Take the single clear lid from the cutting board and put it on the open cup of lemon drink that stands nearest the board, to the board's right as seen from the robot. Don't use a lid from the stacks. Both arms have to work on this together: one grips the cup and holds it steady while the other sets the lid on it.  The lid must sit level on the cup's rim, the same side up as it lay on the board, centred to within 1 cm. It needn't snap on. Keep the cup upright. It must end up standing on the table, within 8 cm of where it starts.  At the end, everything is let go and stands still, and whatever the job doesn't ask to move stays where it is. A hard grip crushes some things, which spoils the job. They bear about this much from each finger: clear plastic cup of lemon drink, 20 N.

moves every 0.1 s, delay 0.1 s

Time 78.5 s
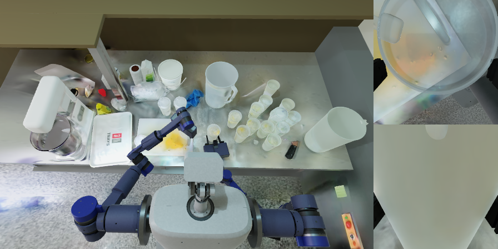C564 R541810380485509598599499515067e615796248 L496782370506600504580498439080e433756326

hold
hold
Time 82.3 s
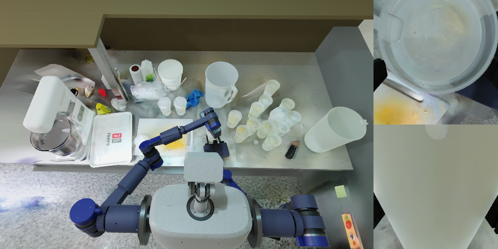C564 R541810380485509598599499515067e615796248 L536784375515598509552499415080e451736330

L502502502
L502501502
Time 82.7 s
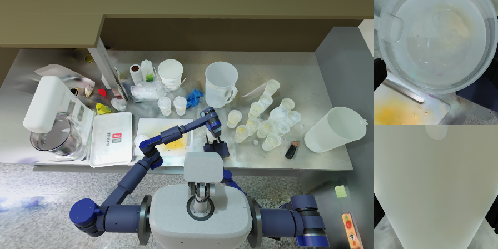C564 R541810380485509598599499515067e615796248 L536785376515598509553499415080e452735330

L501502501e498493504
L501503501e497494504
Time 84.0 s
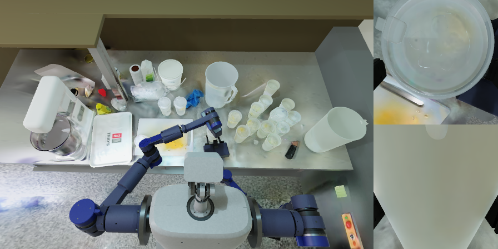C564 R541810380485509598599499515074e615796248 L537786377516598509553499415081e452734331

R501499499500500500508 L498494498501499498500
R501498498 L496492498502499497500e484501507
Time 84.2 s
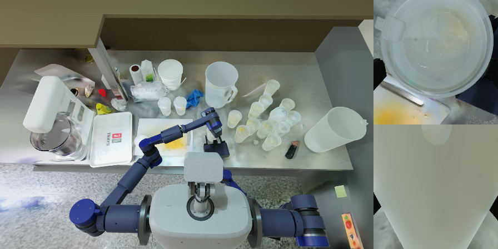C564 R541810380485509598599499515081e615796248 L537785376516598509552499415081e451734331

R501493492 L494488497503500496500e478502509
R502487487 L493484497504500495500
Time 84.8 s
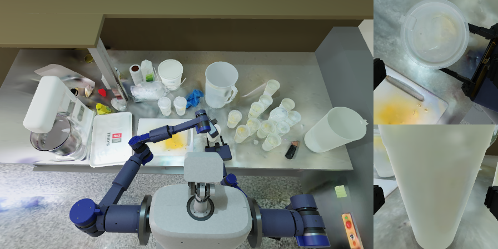C564 R542799371485508599599499515081e619795242 L533773373527595516553499415081e437737335

R503484483 L491486496502500497500
R501497495 L497496499
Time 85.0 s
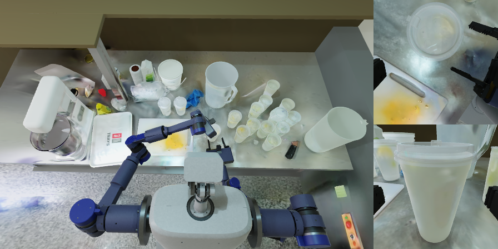C564 R543793365485508598599499515081e621795238 L530769372530593518552500415081e434738336

L500500500
hold
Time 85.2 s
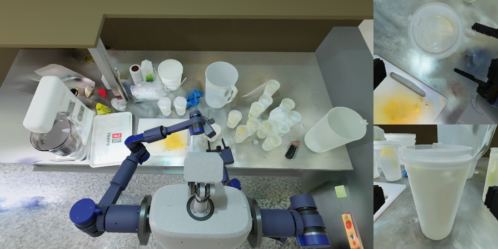C564 R543793365484508598599499516081e622795238 L530768372531593518552499415081e433738336

hold
hold
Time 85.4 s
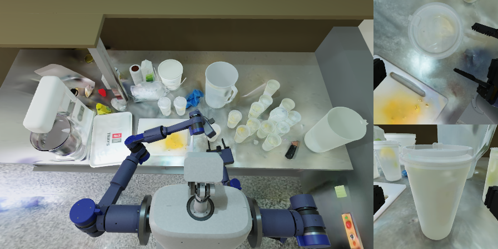C564 R543793365484508598599499516081e622795238 L530768372531593518552499415081e433738336

hold
hold
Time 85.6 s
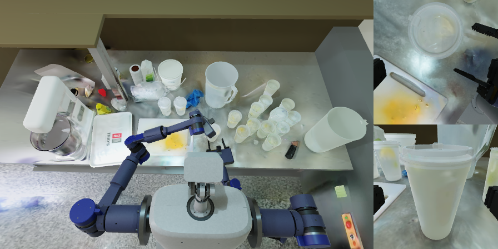C564 R543793365484508598599499516081e622795238 L530768372531593518552499415081e433738336

hold
hold
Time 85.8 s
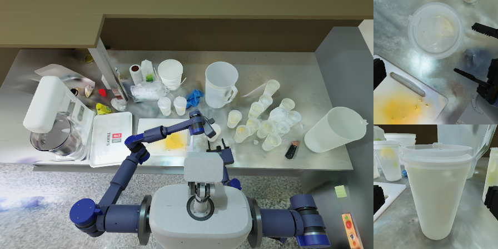C564 R543793365484508598599499516081e622795238 L530768372531593518552499415081e433738336

hold
hold
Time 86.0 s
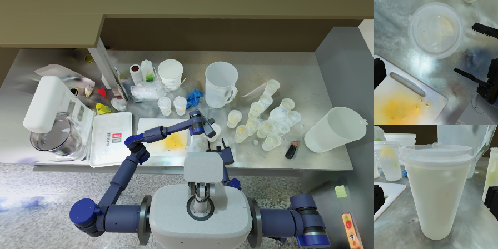C564 R543793365484508598599499516081e622795238 L530768372531593518552499415081e433738336

hold
hold
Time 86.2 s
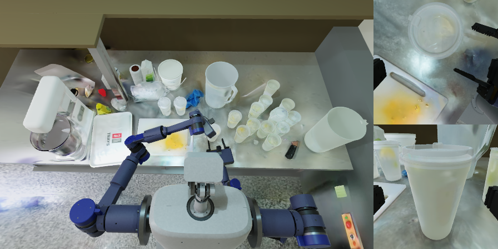C564 R543793365484508598599499516081e622795238 L530768372531593518552499415081e433738336

done
